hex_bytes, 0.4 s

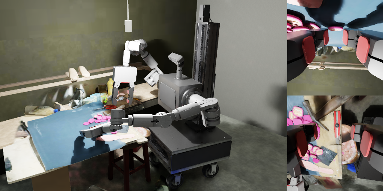R -170 730 1838, -12 99 -6, 91 13 40, 106. L -385 826 1548, -54 43 72, -80 0 -60, 47. Base. Camera 855, 0 34 94, 100 0 0

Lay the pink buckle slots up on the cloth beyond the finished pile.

7F67F37E58027F880F01082280D8077FB7FD7FE8F7800800800
